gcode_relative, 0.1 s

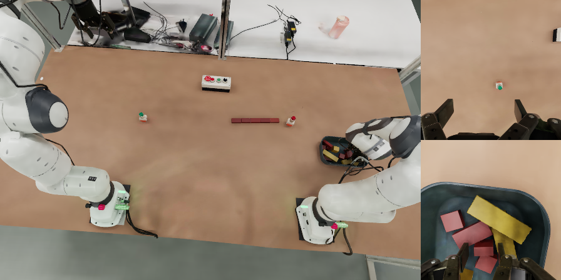R 317 -742 31, 0 0 -100, -100 -10 0, 47. L 584 515 483, 0 -8 -100, -3 -100 8, 88. Camera -141 14 1178, 39 1 -92, 8 -100 2

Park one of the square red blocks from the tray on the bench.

T1 G91 G1 X0.0 Y0.0 Z0.0 A0.0 B0.0 C0.0 S6.6
